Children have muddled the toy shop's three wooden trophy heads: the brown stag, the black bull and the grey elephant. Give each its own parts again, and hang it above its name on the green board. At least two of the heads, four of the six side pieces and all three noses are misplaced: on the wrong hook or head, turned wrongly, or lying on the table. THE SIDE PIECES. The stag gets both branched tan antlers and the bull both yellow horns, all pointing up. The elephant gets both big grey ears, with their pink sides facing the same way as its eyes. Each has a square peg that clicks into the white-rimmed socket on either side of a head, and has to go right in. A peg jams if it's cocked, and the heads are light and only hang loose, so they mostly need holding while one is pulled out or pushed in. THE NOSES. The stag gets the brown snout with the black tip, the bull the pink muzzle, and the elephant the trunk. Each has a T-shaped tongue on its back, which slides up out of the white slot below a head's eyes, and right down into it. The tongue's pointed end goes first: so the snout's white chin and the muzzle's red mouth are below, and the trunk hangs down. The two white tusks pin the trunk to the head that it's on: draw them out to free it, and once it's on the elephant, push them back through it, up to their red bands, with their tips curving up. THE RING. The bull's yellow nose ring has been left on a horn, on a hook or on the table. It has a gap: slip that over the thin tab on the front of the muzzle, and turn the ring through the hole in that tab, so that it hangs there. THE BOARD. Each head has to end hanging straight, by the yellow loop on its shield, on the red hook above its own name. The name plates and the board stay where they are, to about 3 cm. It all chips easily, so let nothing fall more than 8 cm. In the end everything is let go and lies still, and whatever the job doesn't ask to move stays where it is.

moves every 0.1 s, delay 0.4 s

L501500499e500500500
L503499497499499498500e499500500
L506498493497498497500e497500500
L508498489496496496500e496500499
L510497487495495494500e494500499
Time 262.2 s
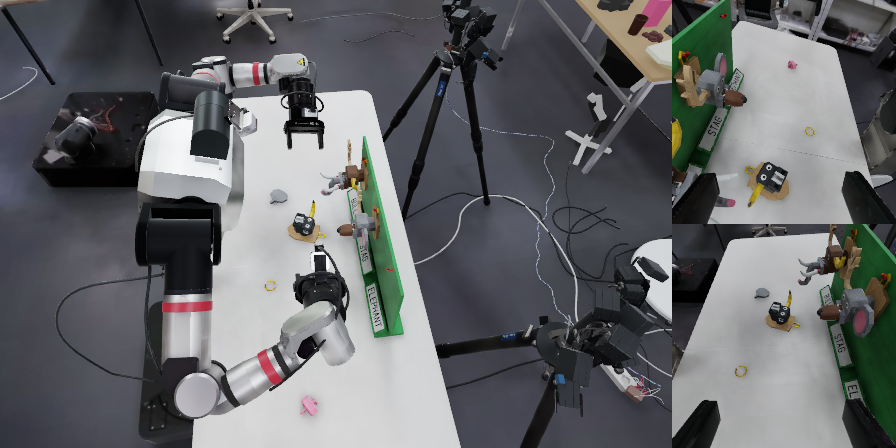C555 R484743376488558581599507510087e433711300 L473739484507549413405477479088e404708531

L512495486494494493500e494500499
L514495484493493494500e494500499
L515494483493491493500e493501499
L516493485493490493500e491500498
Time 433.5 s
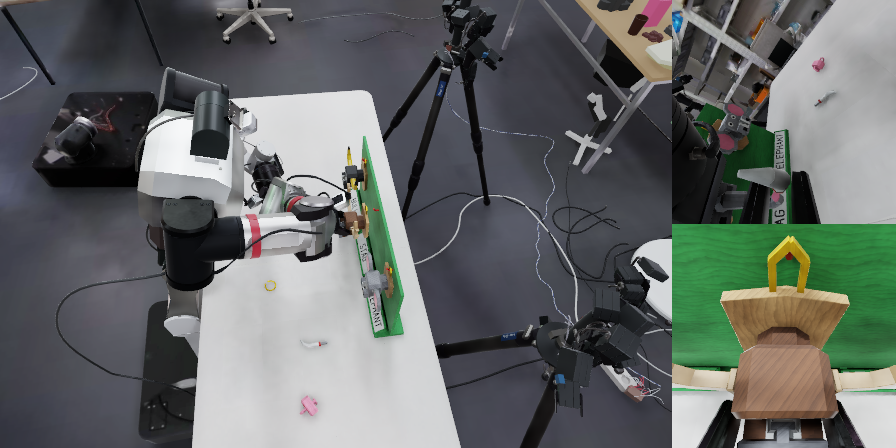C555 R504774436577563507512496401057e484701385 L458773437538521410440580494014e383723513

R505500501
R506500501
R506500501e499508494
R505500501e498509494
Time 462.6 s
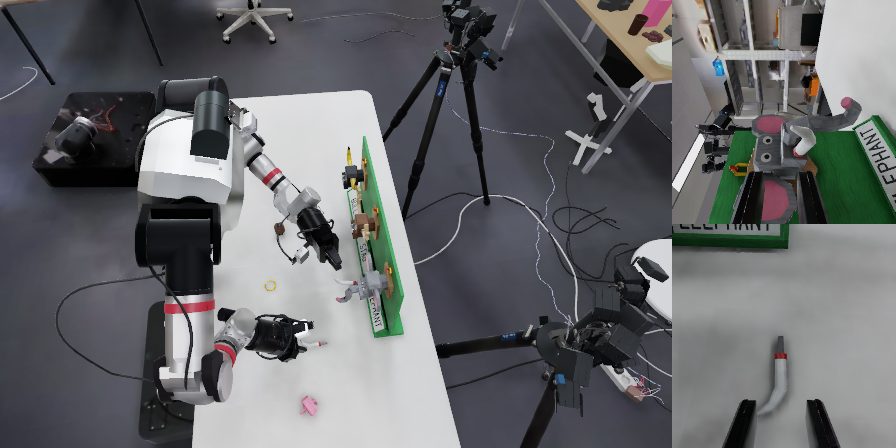C555 R471814357564576512517501401033e426720305 L499776401547501412498600501022e424742490

R508511504
R509511503
R510510503
R511509502
R511509502
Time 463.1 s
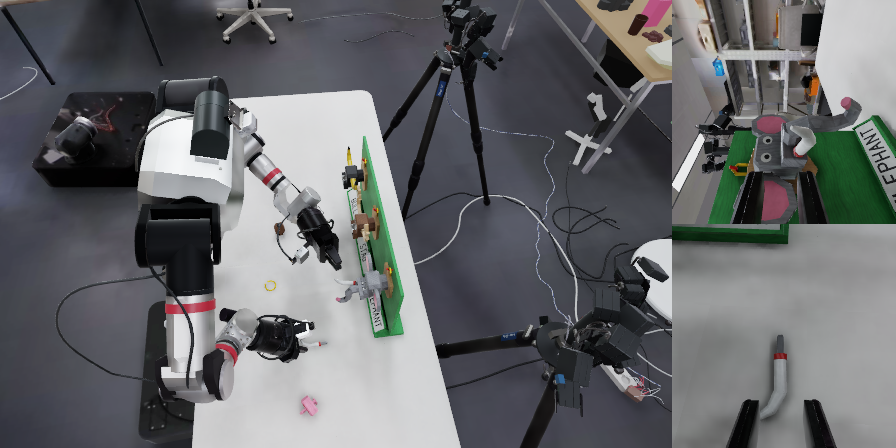C555 R471817357564576512517500401029e427721307 L499776401547501412498600501022e424742490

R511510503
R508507502
R506503501
R504501501501500500471
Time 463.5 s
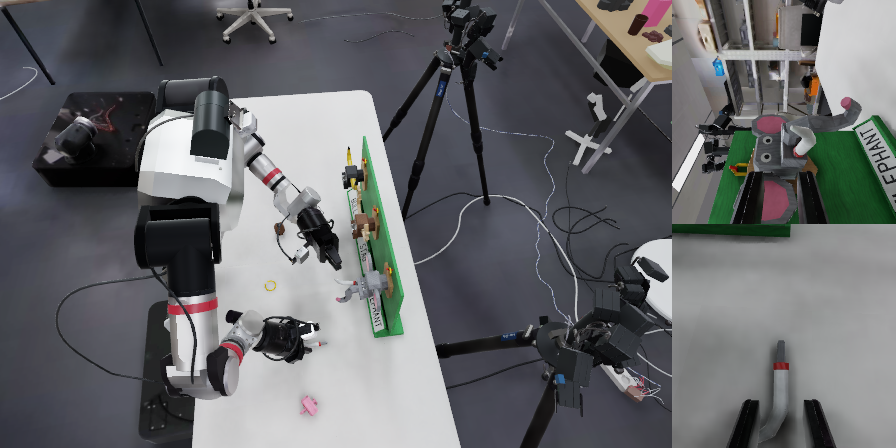C555 R475822358564576512518500402029e428724309 L499776401547501412498600501022e424742490

R503500501501500500471
R502500501501500500485
R501500501500500500488
R501500501500500500488
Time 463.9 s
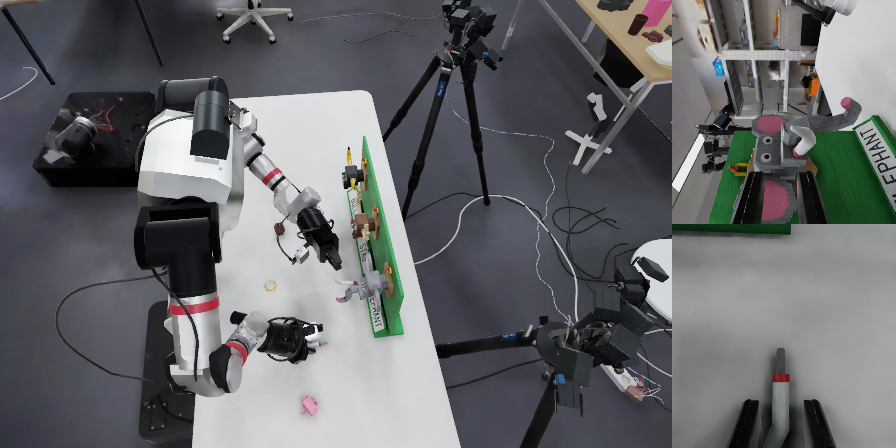C555 R477824358564576512517500402022e429726311 L499776401547501412498600501022e424742490

R501500501500500500488
R501496501
R501493501
R502491500
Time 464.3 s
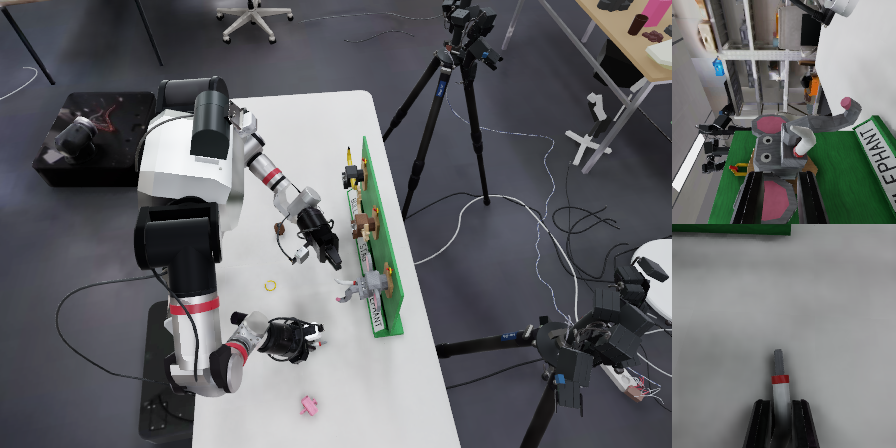C555 R477824358564576512518501402013e429726311 L499776401547501412498600501022e424742490

R501492500
R500476500
R500460500
R501474501
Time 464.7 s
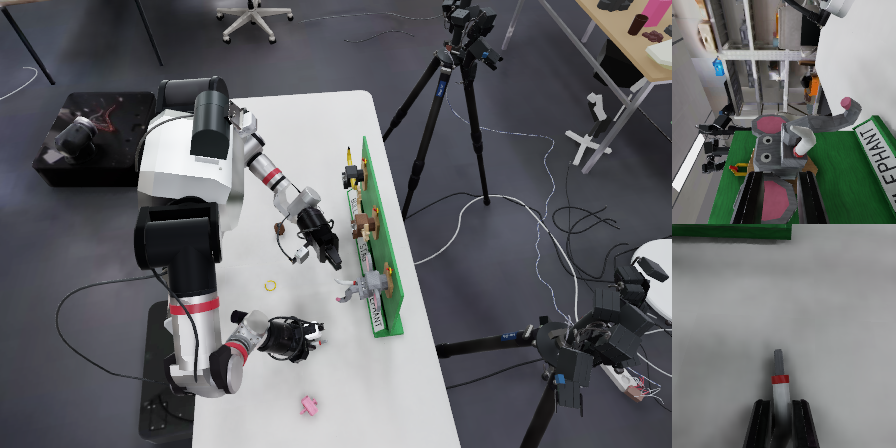C555 R477822359564576512518501402013e430724310 L499776401547501412498600501022e424742490

R501493501
hold
hold
R504494503508500503490
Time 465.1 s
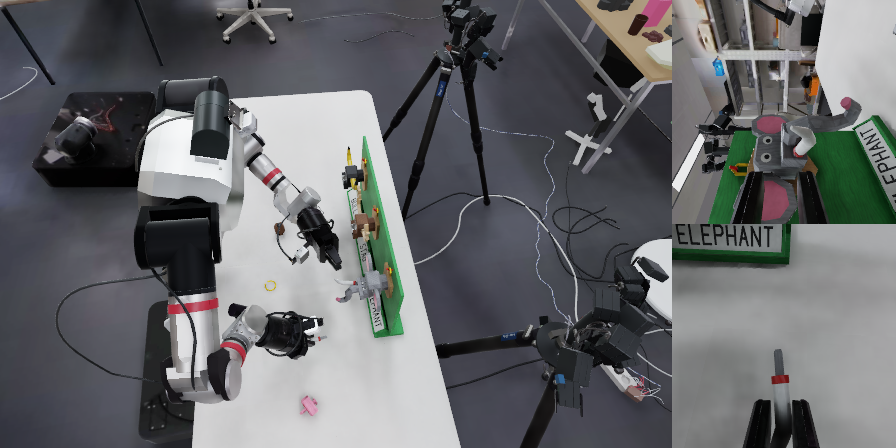C555 R477812358564576512518501402013e431719305 L499776401547501412498600501022e424742490

R508489506516499505490
R512487506517498505490
R511487507517498505490
R511487507518499504490
R510489505517499505490
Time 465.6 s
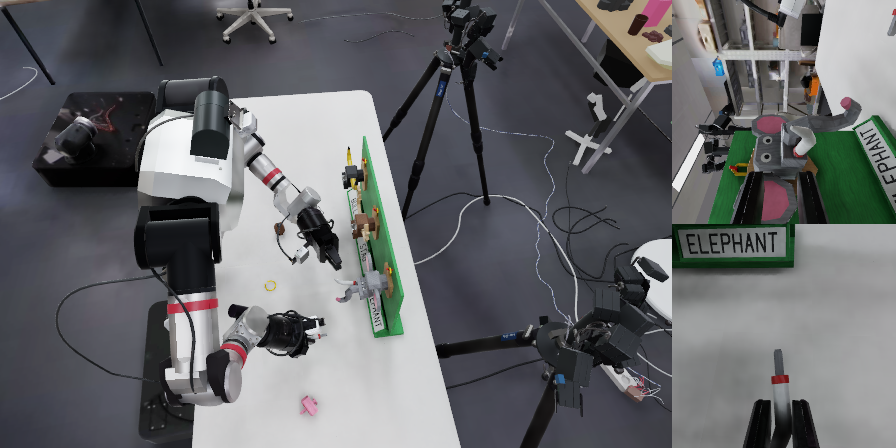C555 R478810360561577519518510402013e431716303 L499776401547501412498600501022e424742490

R510489504516498505490
R511488504517498504490
R510489503517499505490
R510489499516501506490
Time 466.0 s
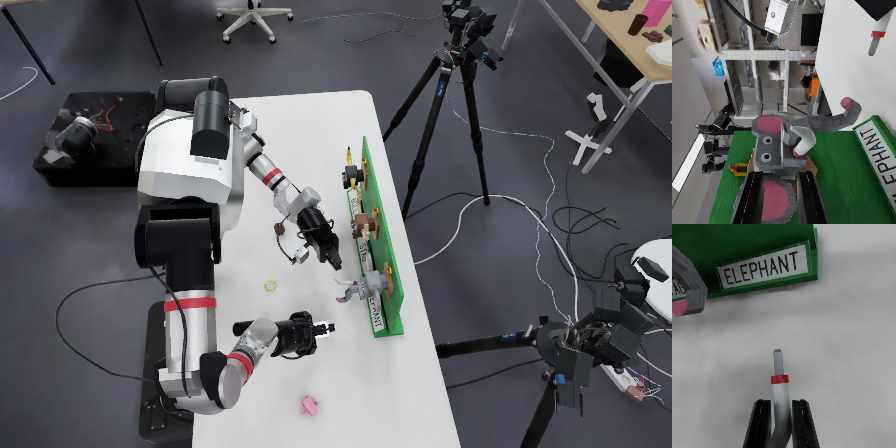C555 R482804363555573541518538409013e431710300 L499776401547501412498600501022e424742490

R512487499518501506490
R512487503518500505490
R513487505518500505490
R513487506518499505490
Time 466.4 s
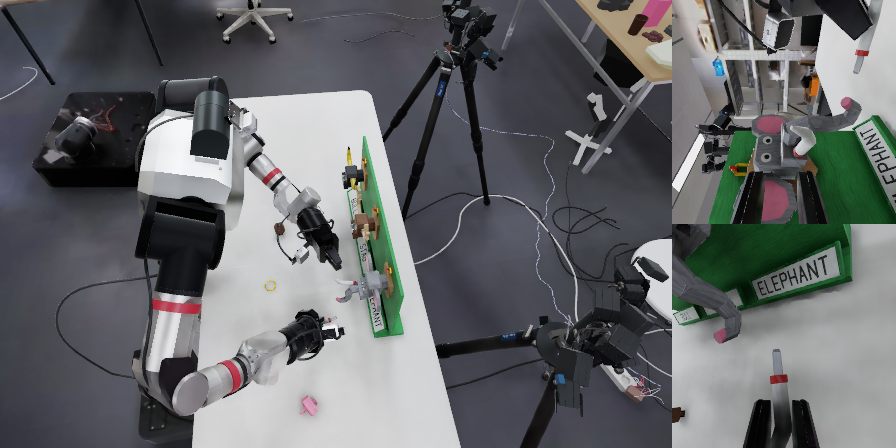C555 R485799367547563561517561423013e416716303 L499776401547501412498600501022e424742490

R513487506517499504490
R512487506518499505490
R512487506518499505490
R513487506518499505490
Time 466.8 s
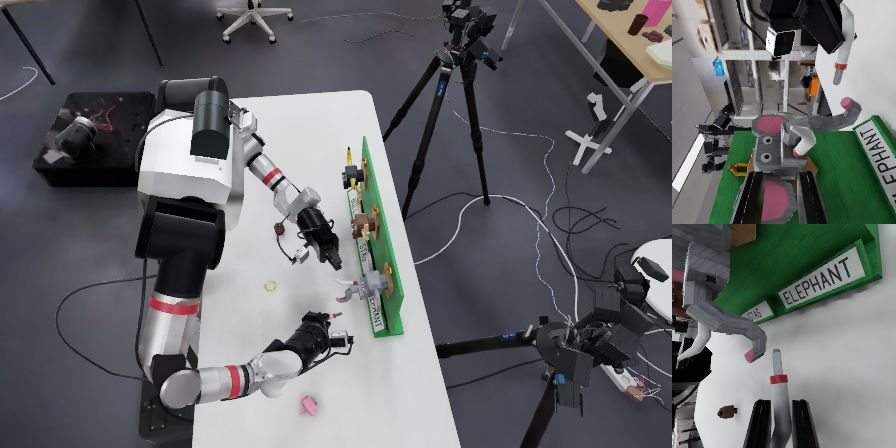C555 R489794369541548577511581443013e414724310 L499776401547501412498600501022e424742490

R512487506518499505490
R511487507518499505490
R510488508518499505490
R511488507518499505490
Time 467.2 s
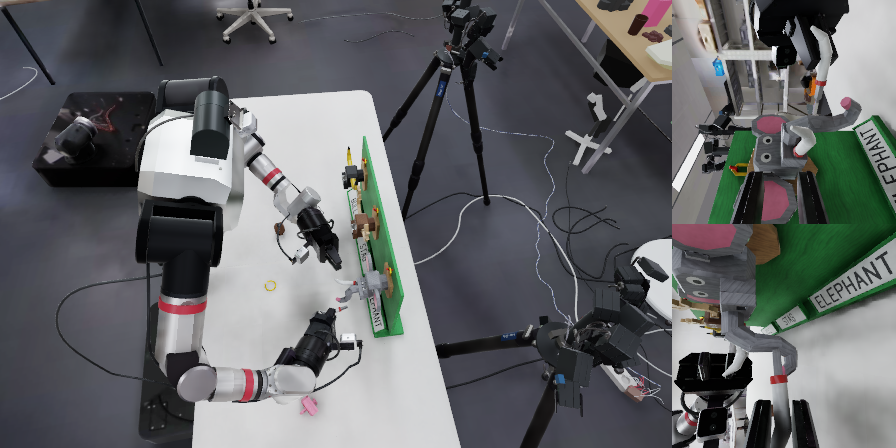C555 R493788371537529588505594467013e421729314 L499776401547501412498600501022e424742490

R507493504510499503490
R503498502
hold
hold
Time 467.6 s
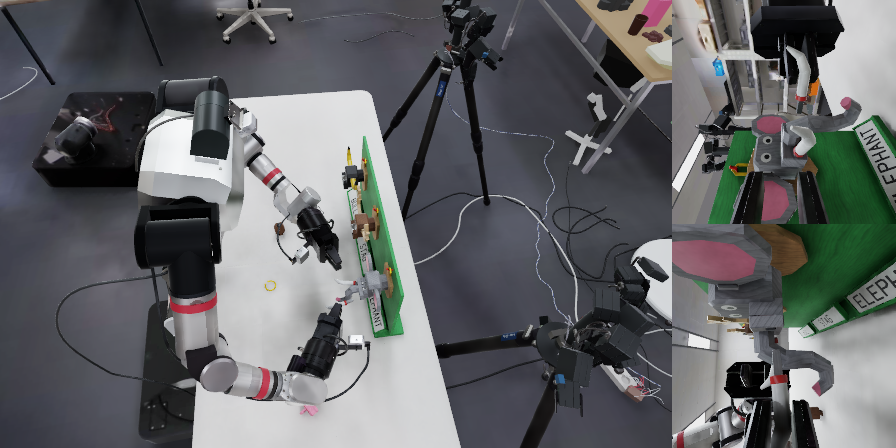C555 R497782374534506594499600494013e430734320 L499776401547501412498600501022e424742490

R501500502500499502490
R502499502500498503490
R504499502500497502490
R503500502499497502490
R502500502499497503490
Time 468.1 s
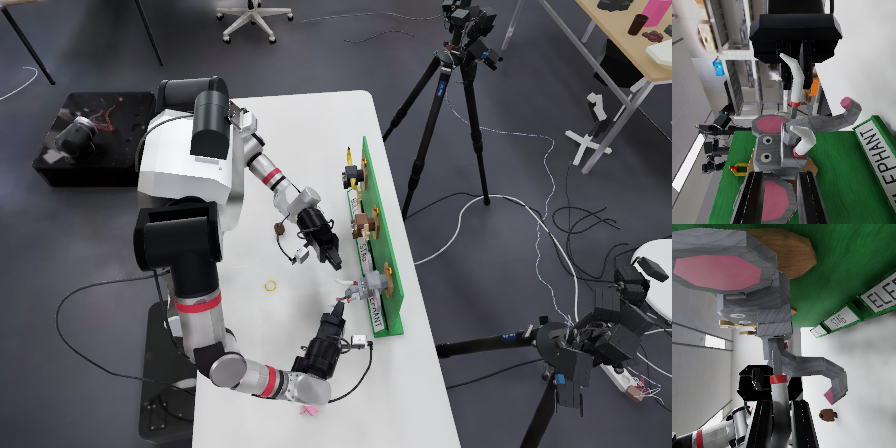C555 R498781374533502594497600499013e434735322 L499776401547501412498600501022e424742490

hold
hold
hold
R501501500
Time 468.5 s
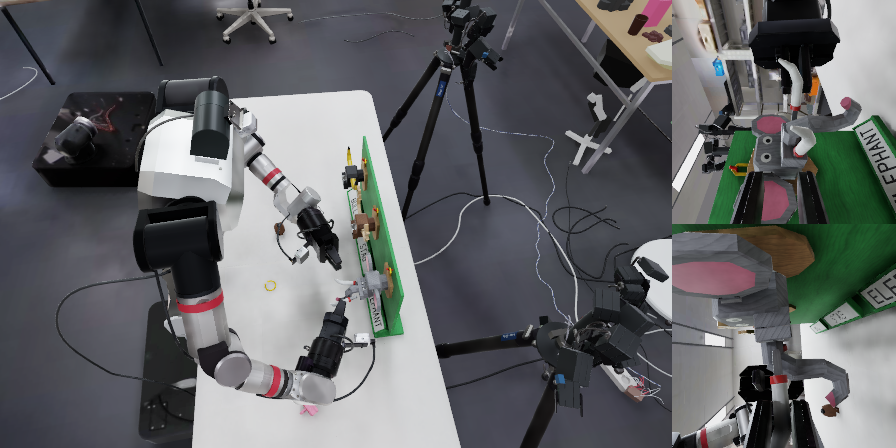C555 R500781375530503595493600499013e436734322 L499776401547501412498600501022e424742490

R502501501
R503500502e507496497
R503500502e507496497
R502500500
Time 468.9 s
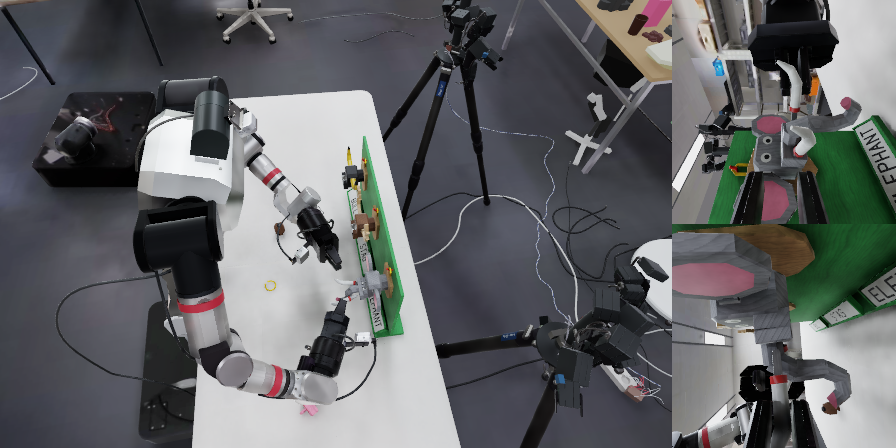C555 R500781375529504596492600498013e437734322 L499776401547501412498600501022e424742490

R502500500
R503500501
R504500502
R504500502
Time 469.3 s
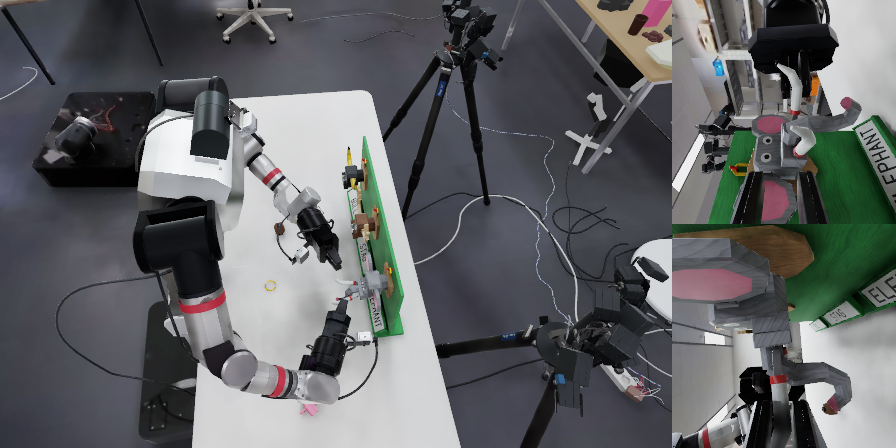C555 R501781376528504596492600498013e439733321 L499776401547501412498600501022e424742490

R502500501
R502500501
R503500502
R503500503
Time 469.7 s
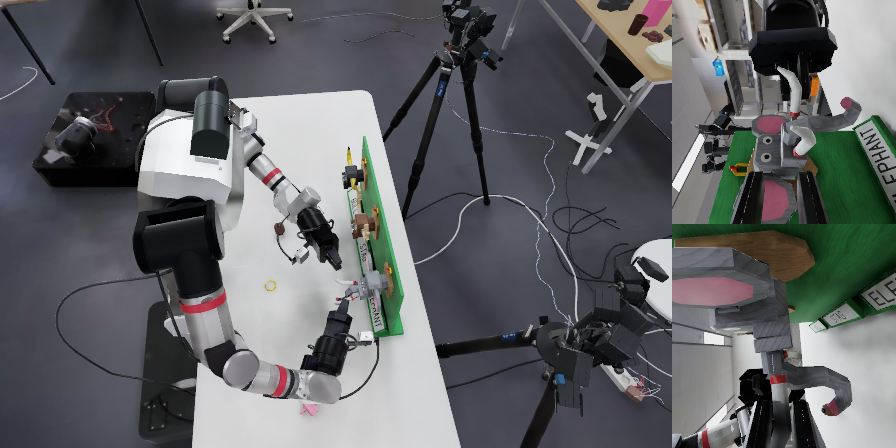C555 R502781376528504596492600498013e440733322 L499776401547501412498600501022e424742490

R503500502
R502500502
R502499502e506497499
R503499502e507497499
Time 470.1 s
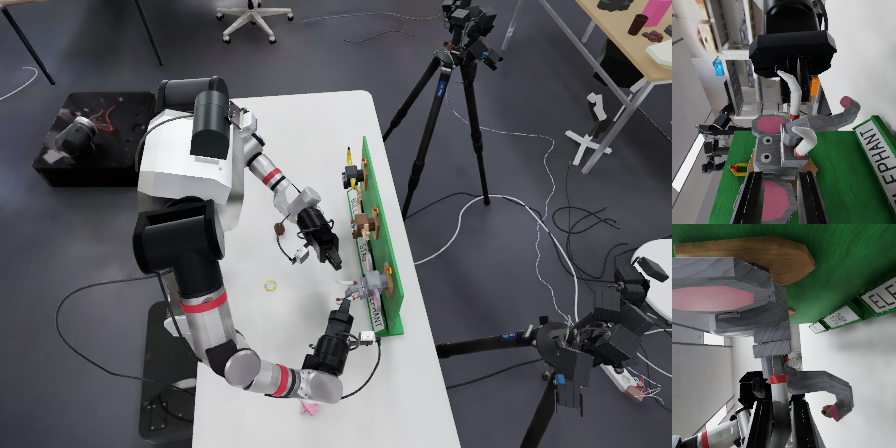C555 R503781376529504596492600498013e440733322 L499776401547501412498600501022e424742490

R503500501
R504500501
R503500501
R502499502
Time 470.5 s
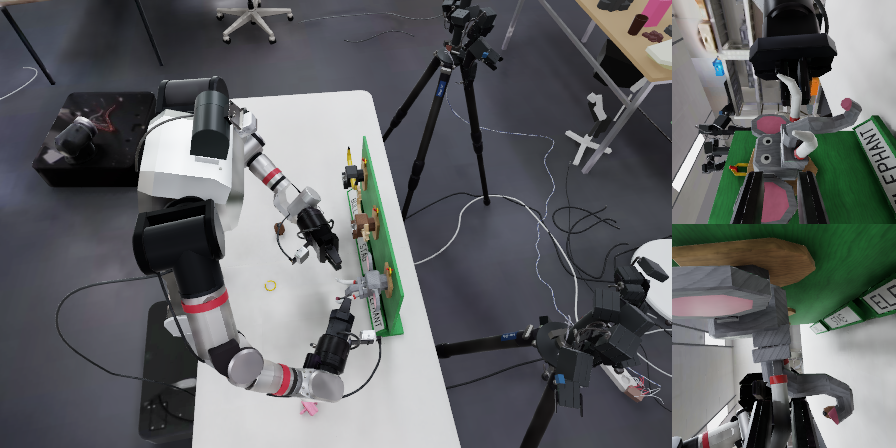C555 R503781377529504596492600498013e442733322 L499776401547501412498600501022e424742490

R502499502
R503500503
R504500503
R503499502
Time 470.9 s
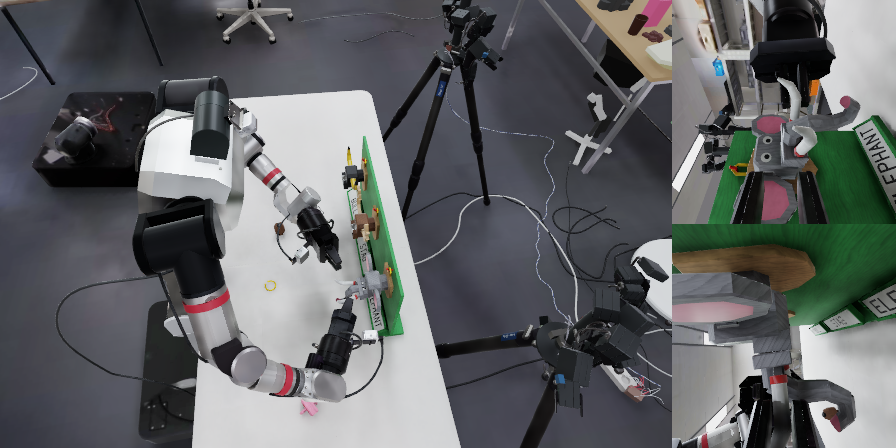C555 R504781377529504596492600498013e443732322 L499776401547501412498600501022e424742490

R502499501
R502500502
R503499502
R503499502
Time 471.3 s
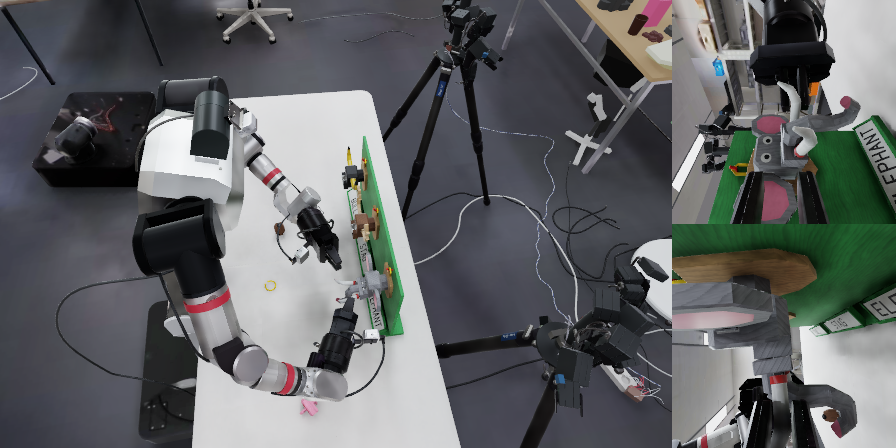C555 R506781377529504596492600498013e444732323 L499776401547501412498600501022e424742490

R503499502
R503500502e506497500
R500500500
R500500500
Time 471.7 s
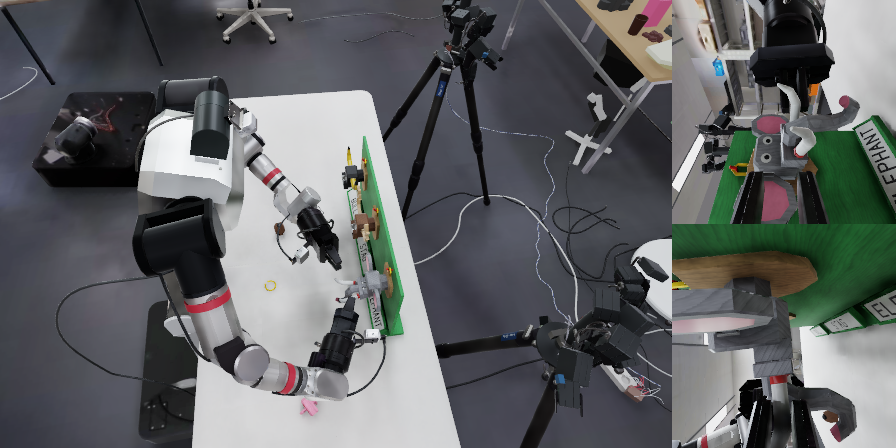C555 R506781377528504596492600498013e444732323 L499776401547501412498600501022e424742490

hold
hold
hold
hold
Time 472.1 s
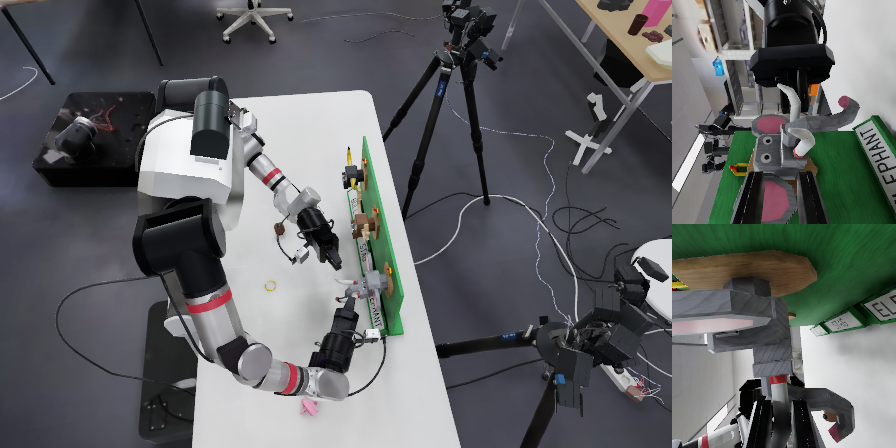C555 R506781378528504596492600498013e445732323 L499776401547501412498600501022e424742490

R500501500500500497490
R500502500500501494490
R501501501500501496514
R501500500500500499510
R501500500500500500507
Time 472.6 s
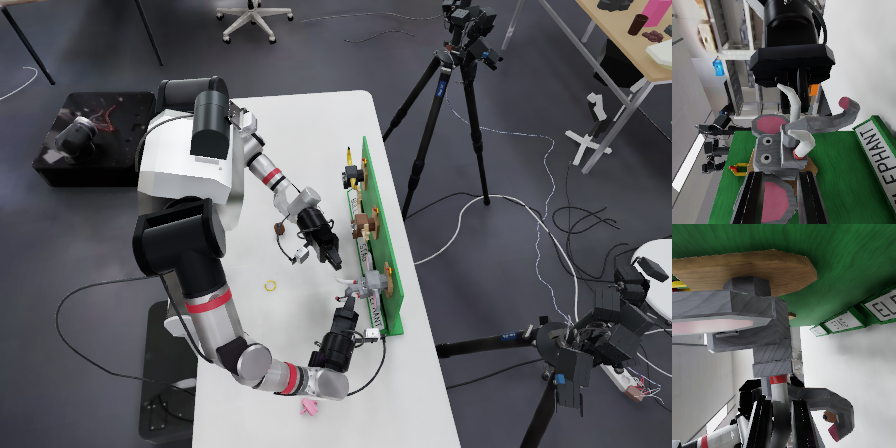C555 R506781378528504596493600498013e445732323 L499776401547501412498600501022e424742490

hold
hold
hold
R499500496
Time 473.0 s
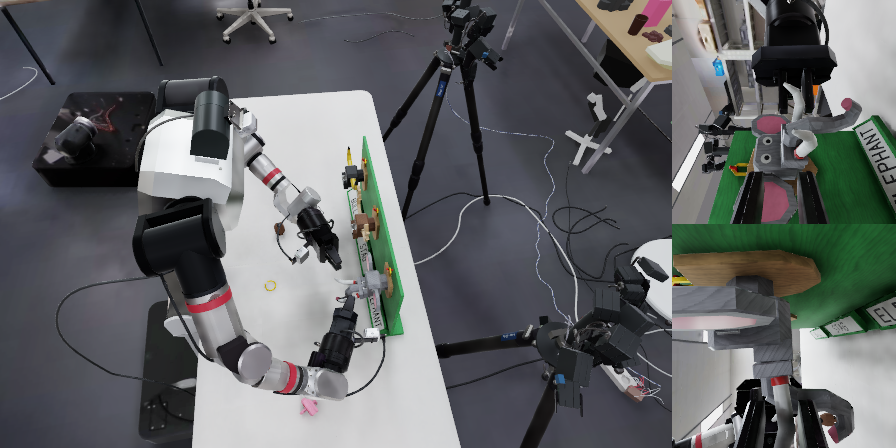C555 R506781378529503596497600498022e445732324 L499776401547501412498600501022e424742490

R497499492
R497498490
R497497489
R498496490
R498496491
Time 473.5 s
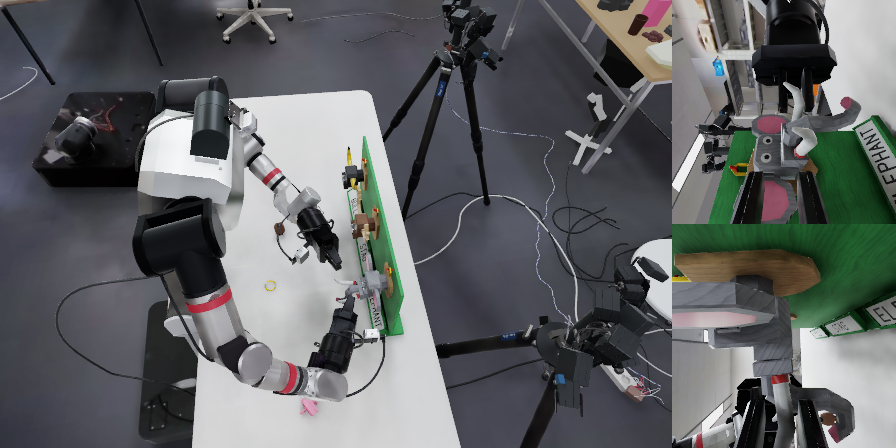C555 R506781377529503596497600498022e445732323 L499776401547501412498600501022e424742490

R498496493
R495490485
R493485476
R495491483
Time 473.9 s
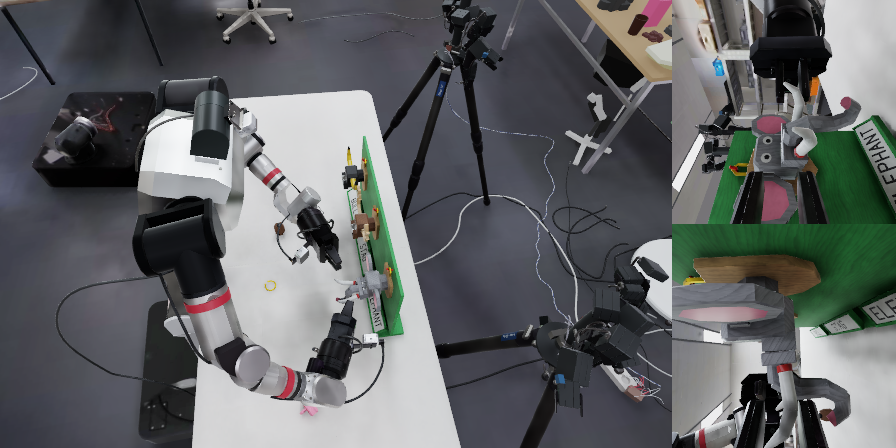C555 R505780373529503596497600498022e444731321 L499776401547501412498600501022e424742490

R498497496e501495494
Re502496497
hold
hold
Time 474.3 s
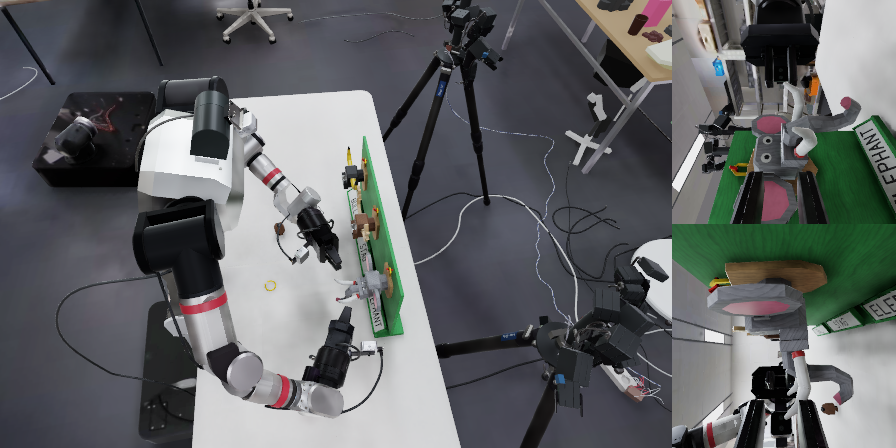C555 R503776367529503596497600498022e442728317 L499776401547501412498600501022e424742490

hold
L499498499501502497500e501500500
L494492496504505488500e502499501
L489484494506509477500e504498503
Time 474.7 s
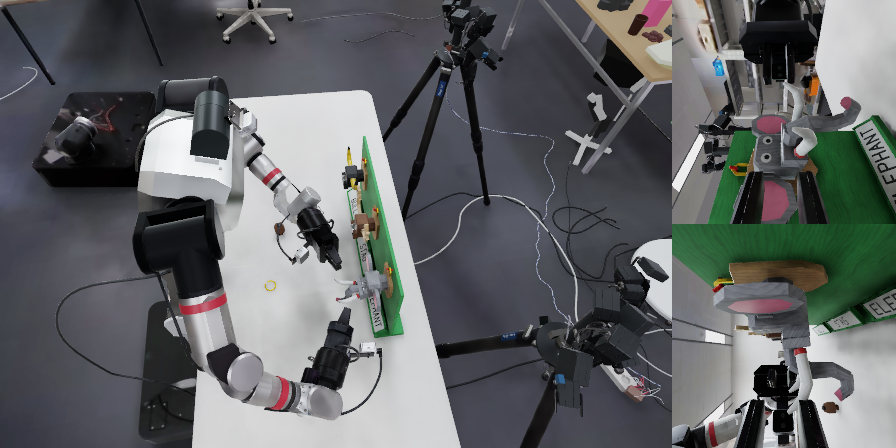C555 R502776366529503596497600498022e442727315 L499776401547501412498600501022e424742490

L483479493508513469500e505498504
L478479493510515463500e505497505
L472482494510518458500e506497505
L468487497510519457500e507497505
L469493501509518459500e506496506
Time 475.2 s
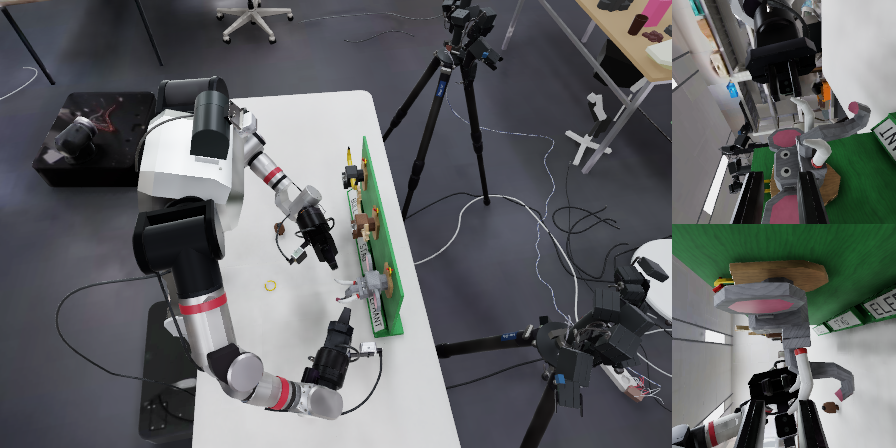C555 R503776366529503596497600498022e442727315 L494772399538497407523597506022e425742491

L470498504507518463500e506497505
L475501506506516469500e506497504
L482503506504513477500e505498503
L490502504502508486500e504499501
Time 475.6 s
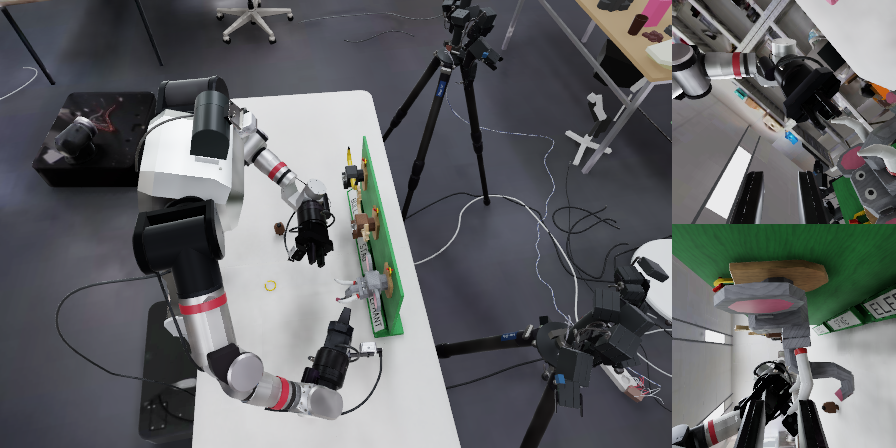C555 R503776366529503596497600498022e442727315 L481766397509497400577563505022e427740493

L498500501501502495500e501499500
hold
hold
hold
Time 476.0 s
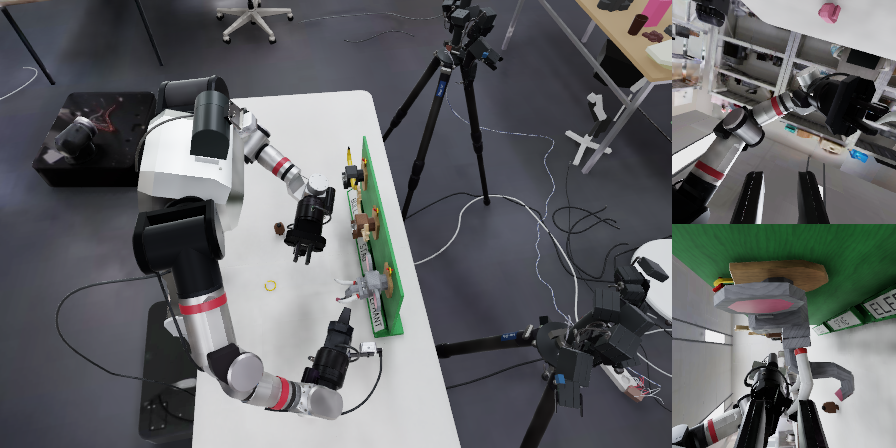C555 R503776366529503596497600498022e442727315 L471766400487504401596527489022e429739494

hold
L495501498501503497500e502500499
L480505492503511490500e507498498
L461509487504522480500e515497497
L445515488505532472500e521495495
L435524497506540466500e525492494
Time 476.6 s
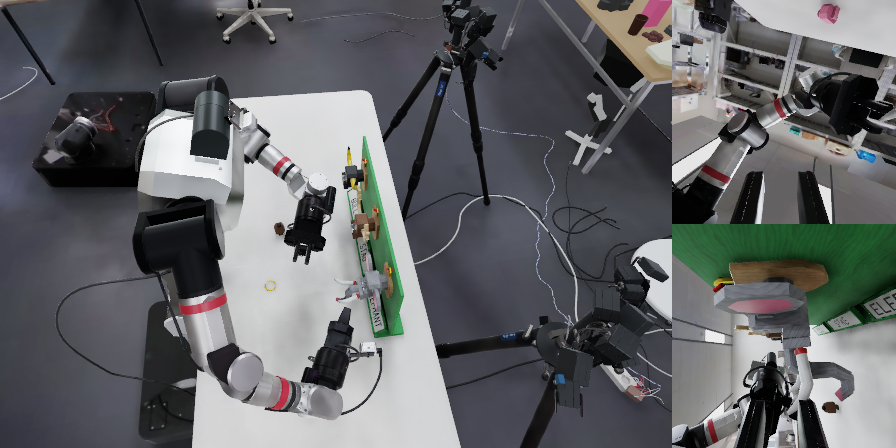C555 R503776366529503596497600498022e442727315 L470767400486506401596524487022e429739494

L432533512505547462500e528490493
L438541532504554461500e530487492
L453546551504559462500e532485492
L473546566504561464500e531483492
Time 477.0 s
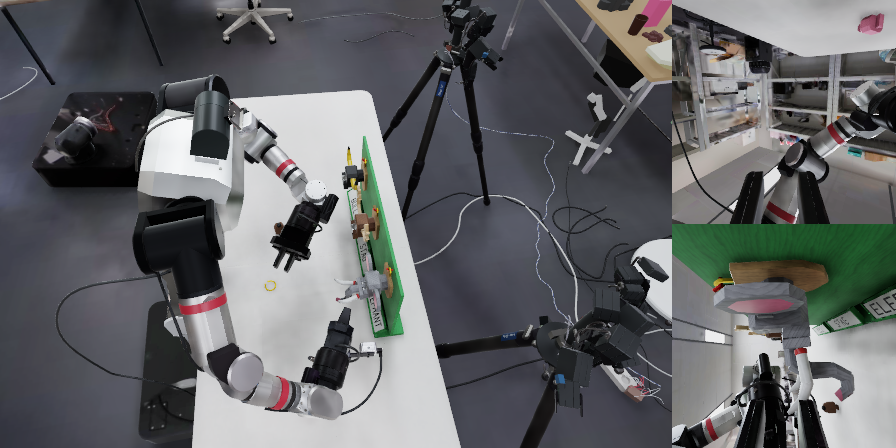C555 R503776366529503596497600498022e442727315 L452773396455522413588494453022e435737493

L495541574505561468500e529482492
L515533577507559472500e527481493
L530522572508555477500e524481493
L538512564509549482500e521482494
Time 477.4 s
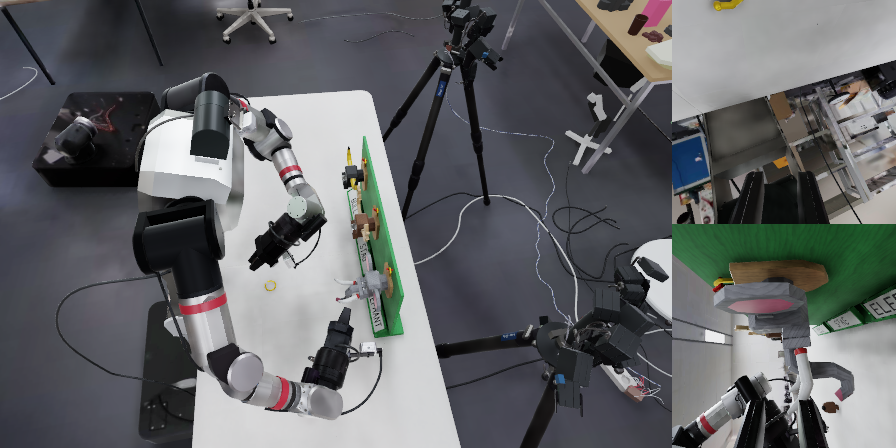C555 R503776366529503596497600498022e442727315 L428791413429562468512465407022e447732489

L539505550509539487500e517484495
L532500536508528491500e512488496
L520498520505517494500e507493498
L508499507502507498500e503497499
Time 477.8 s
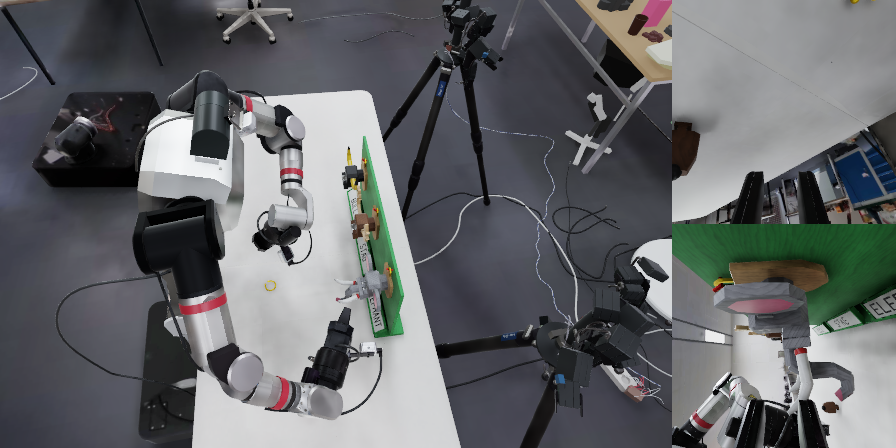C555 R503776366529503596497600498022e442727315 L436804444457586527427485433022e458725486

L502499502
hold
hold
hold
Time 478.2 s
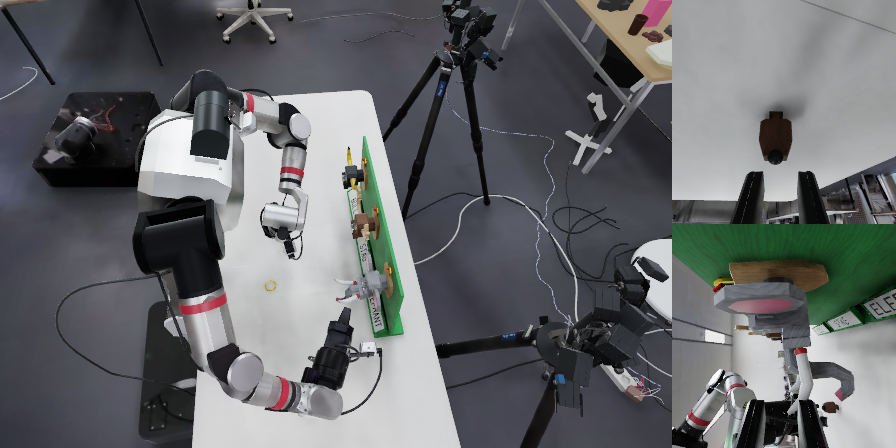C555 R503776366529503596497600498022e442727315 L447804457481587546407500462022e462721485

L500505503500500500530
L499510505501501500530
L499513507501501500518
L497513506
L497512507
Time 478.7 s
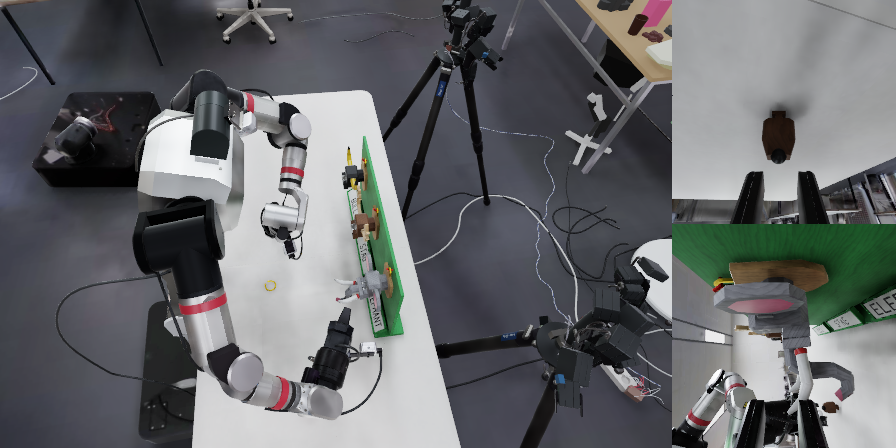C555 R503776366529503596497600498022e442727315 L447805457481587546407500463028e462721485

L496512507
L497513507
L496513507
L496512506
